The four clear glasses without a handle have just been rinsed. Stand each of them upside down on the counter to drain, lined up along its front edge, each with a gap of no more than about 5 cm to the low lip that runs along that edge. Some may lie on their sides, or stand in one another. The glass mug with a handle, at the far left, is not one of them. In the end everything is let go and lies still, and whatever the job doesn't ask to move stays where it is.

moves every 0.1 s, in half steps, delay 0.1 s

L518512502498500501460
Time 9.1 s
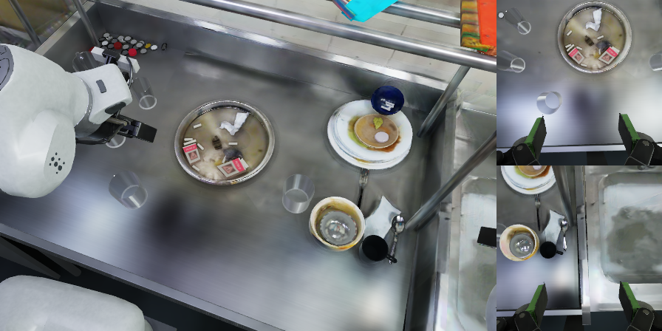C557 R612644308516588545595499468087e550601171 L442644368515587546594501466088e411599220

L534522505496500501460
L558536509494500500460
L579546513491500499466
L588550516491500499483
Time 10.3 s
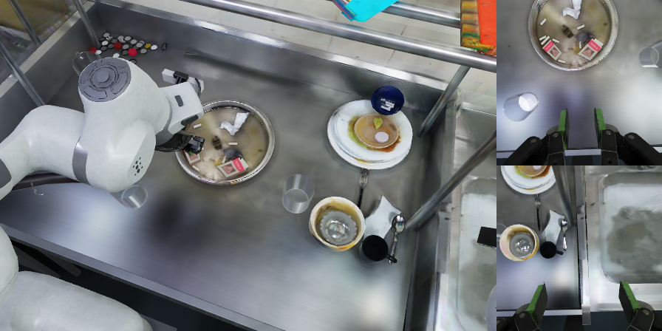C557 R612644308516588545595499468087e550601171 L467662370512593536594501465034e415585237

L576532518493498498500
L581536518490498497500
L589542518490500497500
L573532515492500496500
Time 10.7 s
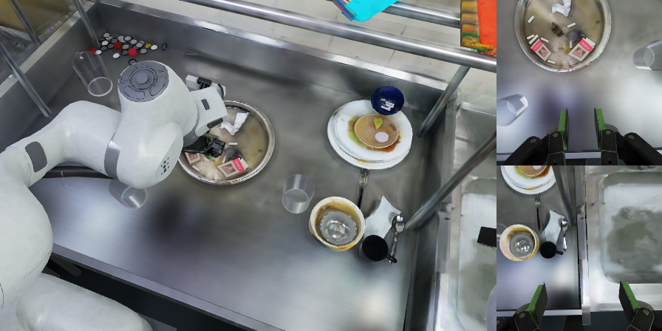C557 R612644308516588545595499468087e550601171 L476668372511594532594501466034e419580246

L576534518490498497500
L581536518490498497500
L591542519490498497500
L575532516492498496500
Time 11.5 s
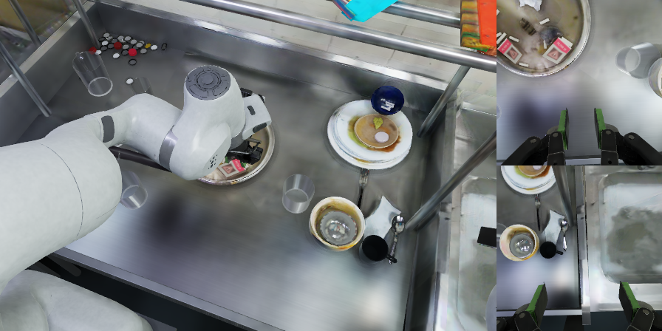C557 R612644308516588545595499468087e550601171 L496680374510597524594499465034e429574266

L572536519493498498500
L574540523494498500500
L583544524494498502500
L565534522
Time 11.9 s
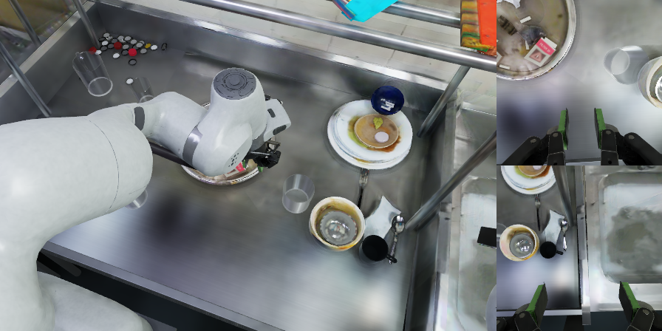C557 R612644308516588545595499468087e550601171 L506686374510598519594497466034e434573276

L568540525494500500500
L569544527494500500500
L575552527492498501500
L561540523
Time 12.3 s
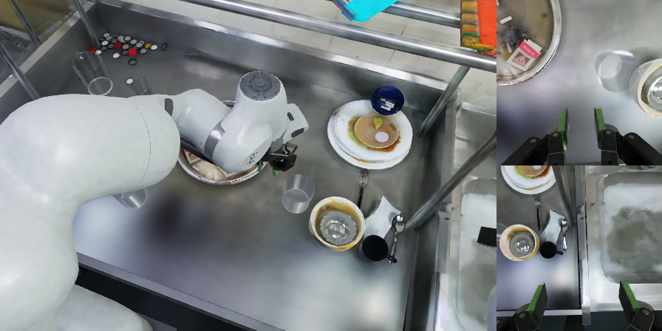C557 R612644308516588545595499468087e550601171 L515692376509598515594496466034e439574287

L552548522494498500500
L541548522496500501500
L534548520496500501500
L533544516
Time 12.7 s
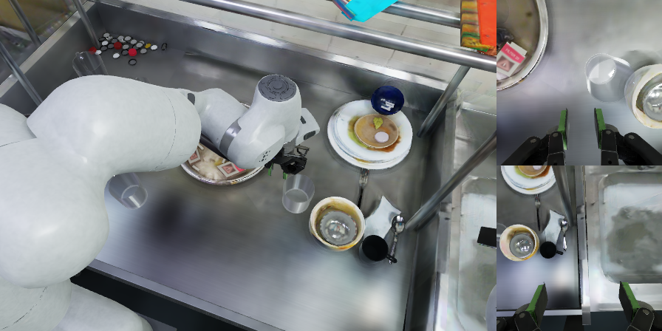C557 R612644308516588545595499468087e550601171 L521700377508599511594496466034e443577298

L532536514497498499500
L525522512
L519518512
L515514512503500501500
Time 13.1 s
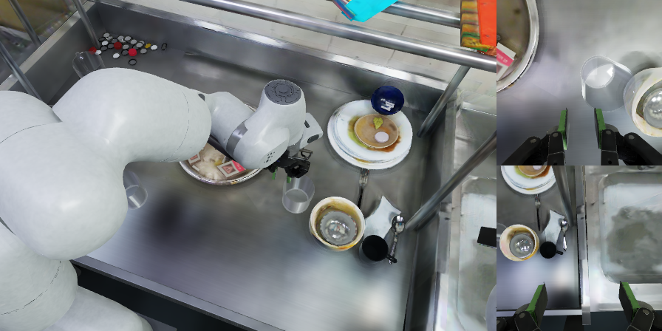C557 R612644308516588545595499468087e550601171 L524706378508599508594495466034e445579304

L512514511
L512516511503500501500
L510516511500498500500
L510518511
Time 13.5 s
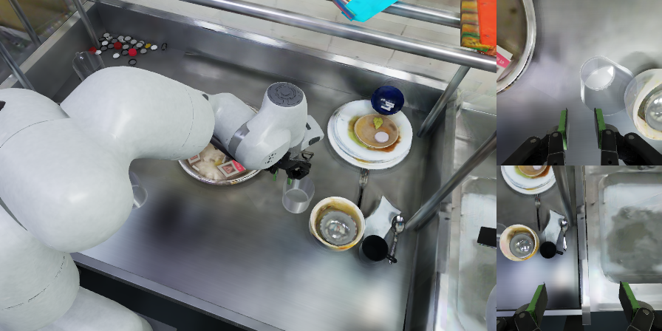C557 R612644308516588545595499468087e550601171 L525709378508599507594495466034e446580307

L508512512
L508508512
L508502512
L506498513
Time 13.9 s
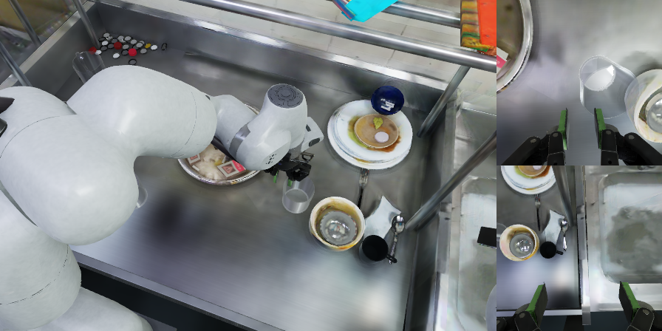C557 R612644308516588545595499468087e550601171 L525711378508600506594495466034e447581309

L506498513
L506498511
L505498509
L504500505
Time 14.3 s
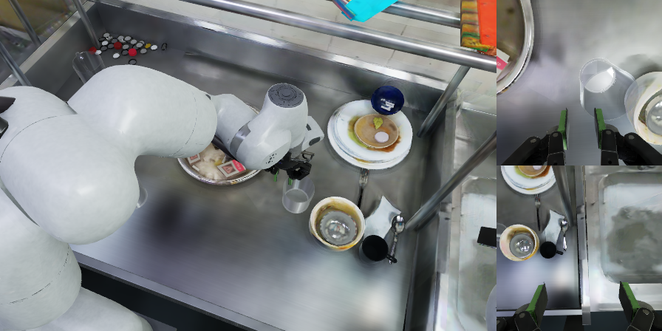C557 R612644308516588545595499468087e550601171 L526710379508599507594495467034e447581309

hold
hold
hold
hold
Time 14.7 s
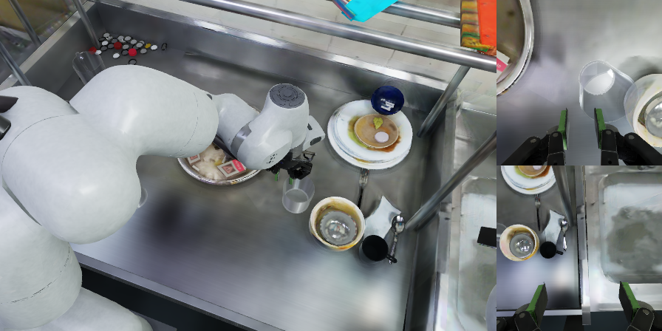C557 R612644308516588545595499468087e550601171 L526710380508599508594495467034e448581309

hold
L503516501
L504532505
L506554506
L506570506
L506568506
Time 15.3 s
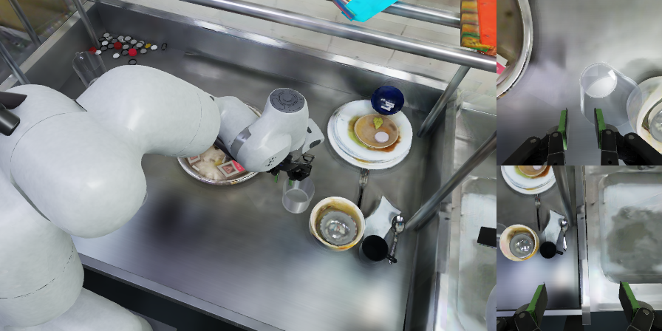C557 R612644308516588545595499468087e550601171 L526715381508599508594496467034e449583312

L506560506
L506544506
L505534507
L504518505
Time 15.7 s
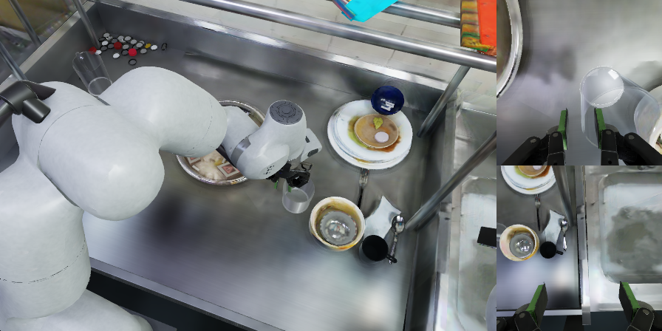C557 R612644308516588545595499468087e550601171 L527724381508599507594495467034e451587317

L501506504
L501498502500500500466
L500496500500500500466
L500496500500500500468
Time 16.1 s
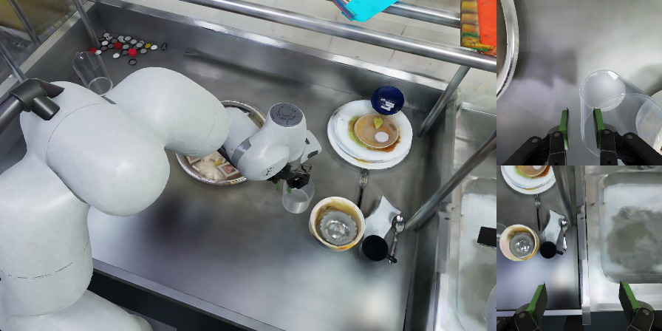C557 R612644308516588545595499468087e550601171 L527726382508599507594495467023e452588319

L499496498500500500486
L497492497
L497492497
R480506505500498506500 L497492497
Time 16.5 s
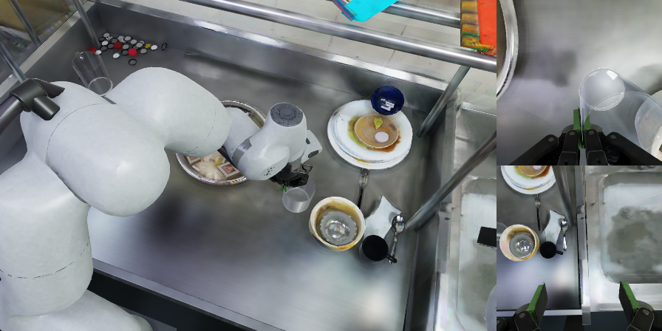C557 R612644308516588545595499468087e550601170 L528726382508599507594495467004e452588319

R458510508498494511500 L497492497
R431518514496490520500 L496478495
R409522519495488527500 L495462493
R401522520495488529500 L495448493
R399524520494488532500 L490426489
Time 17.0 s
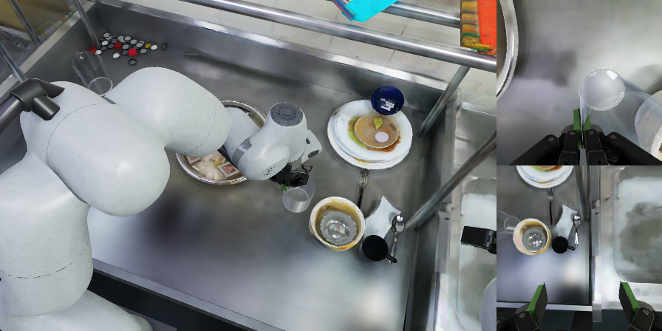C557 R604646309506589544596507473087e553600170 L528726382508599508594495466004e452588319

R399524520494488532500 L484408484
R399524520492488532500 L478398480
R425518516494492525500 L476414481
R425518516494492525500 L467430478495504493496
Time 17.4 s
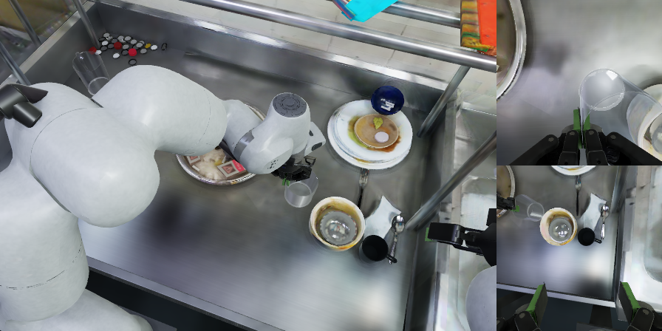C557 R589650312491590542596519480087e560599170 L528717382508599509594495468004e450585314

R419518516495492529500 L457446473492504488496
R407520518494490532500 L446454472490504482496
R426516513494492525500 L452462477493504486496
R425516516494492525500 L445464477493504481496
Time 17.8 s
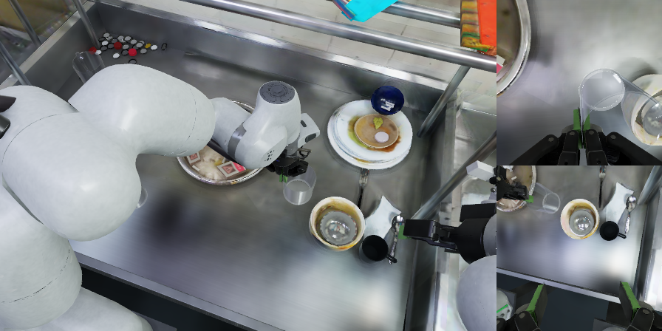C557 R578653314477589539594530485087e566597171 L525711381514599504594488467004e447581309

R420518519495492527500 L443466475493502475496
R408520522494492532500 L434466474491504469496
R429516521496494525500 L440470479497502478496
R427518521496492525500 L438470479498502477496
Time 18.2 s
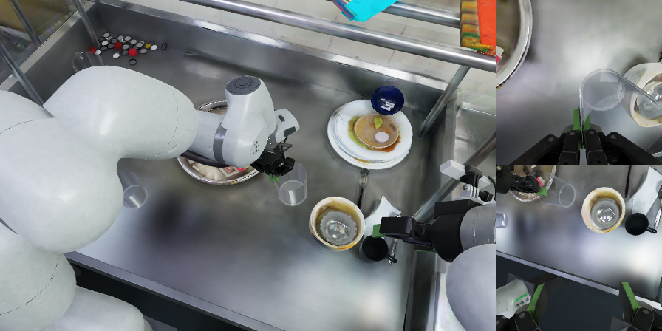C557 R566655316464587535590542489087e572594174 L519708379526597497591475468004e443578305

R421518523497492527500 L440470474495502474496
R411520525495490529500 L437468471494504470496
R431516520497490522500 L444472473495504479496
R429518521497490522500 L442468474494504477496
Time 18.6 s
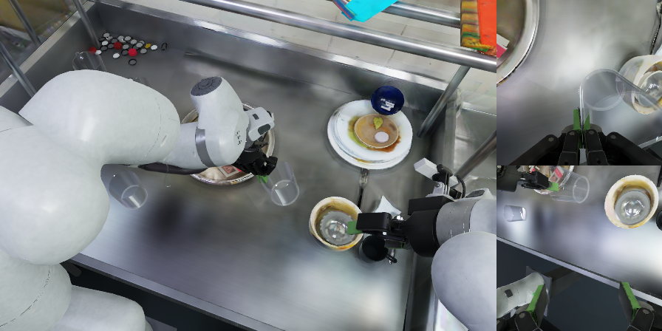C557 R554658318453582531585552492087e578590178 L511707377538592494587462469004e440577300

R423518523498490524500 L443466471492504471496
R413520524497488529500 L439464470491504467496
R433516521497490522500e522468558 L449466475493502473496
R431518522497490522500e521466567 L449464475493502473496
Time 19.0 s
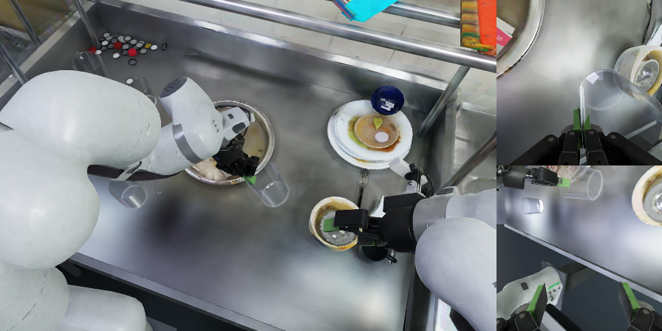C557 R543661320441576527578562495087e584586185 L503706375548587489582451471004e437575298

R426518526498490524500 L450462473493502468496
R414516528497488527500 L447460470491504463496
R433512526496490520500 L457462475494502470496
R430512531496490520500 L456462477493502468496
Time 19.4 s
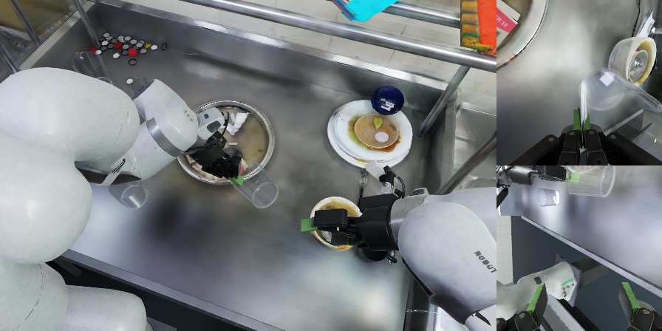C557 R532664321431569522571571498087e587582194 L494705373558580484575440473004e434575297

R425510535498490524500 L458460477494500466496
R413512537497488527500 L453458474492502460496
R433512534496490520500 L465462478495500468496
R430516537496490518500 L464462483494500466496
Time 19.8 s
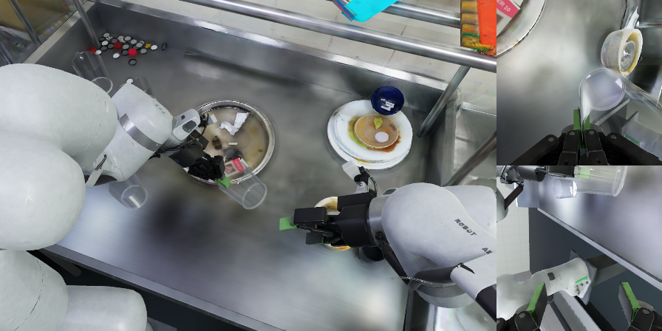C557 R520666323422560517561579501087e589578205 L486703371567571479567430476004e431575298

R424514537497490522500 L466464482494500464496
R411514537497488527500 L460464482492500458496
R430512531496490520500 L468472488494498466496
R429514533496490520500 L465474491494498464496
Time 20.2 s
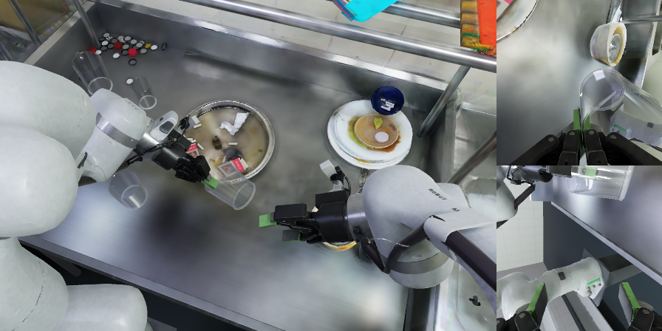C557 R509669325415552512552585502087e587575218 L479700368575561475558421480004e428575299

R421512536496490525500 L465472491493500462496
R411512535497488529500 L459468491492502458496
R431514533497490522500 L465472497496502465496
R428518536498490520500 L459474497494502466496
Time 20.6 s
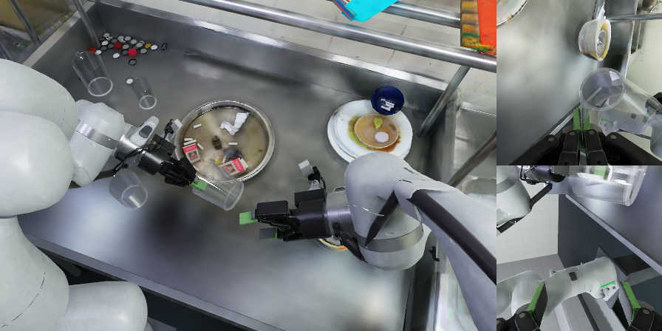C557 R498671327409541506541591502087e581573230 L472699366583549473546413485004e425577304

R420518538497488522500 L456472494493504462496
R409516538497488527500 L451466492492504458496
R427516534498490520500 L461470497494502466496
R426522536499490522500 L457472498496502463496
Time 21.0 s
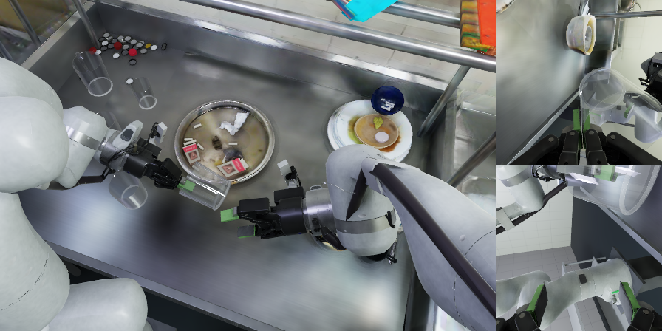C557 R487674330405531500531595502087e571574243 L465697364589536470534407490004e420579311

R420518537498490524500 L456470494495502461496
R409518536497488529500 L448466491494502458496
R426518532498490520500 L458470496496502465496
R426522530498490520500 L456470496496500465496
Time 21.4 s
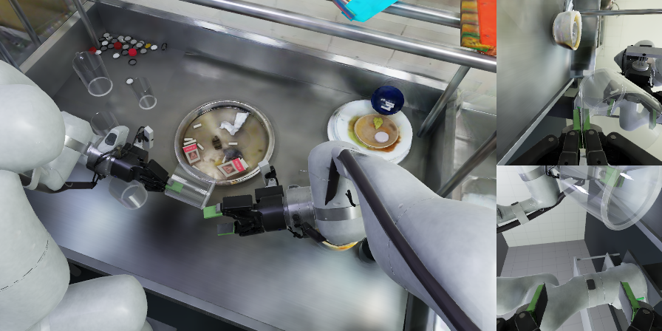C557 R477676332402519494519598502087e560578254 L458696363592522468522403495004e415584318

R430516529498492520500 L463468496497502467496
R433510527498492520500 L465466495497502467496
R439510526500492517500 L467468497500500468496
R449508524500494517500 L470470498500500470496
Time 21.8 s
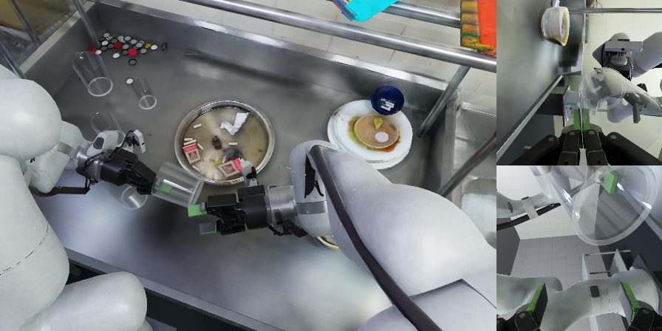C557 R467679334401511489511599501087e551583263 L452695361594511467512401500004e411588323

R463502521500496513500 L478470499502498476496
R471500521500498513500 L483470500503498478496
R475496519500498513500 L485468499504500480496
R477494519500498513500 L486468496504500480496
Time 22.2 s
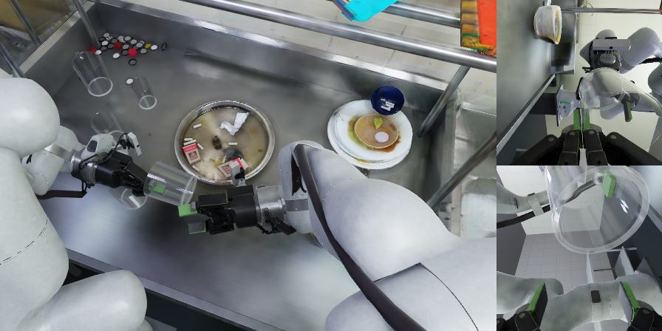C557 R462681335401506486506600500087e547587267 L449694361594504467506400503004e408591327

R477496519500498511500 L484468497504500480496
R477498519501498510500 L484470497504498480496
R477498519500498511500 L484470497504498480496
R481496519501500510500 L487472498505498479496
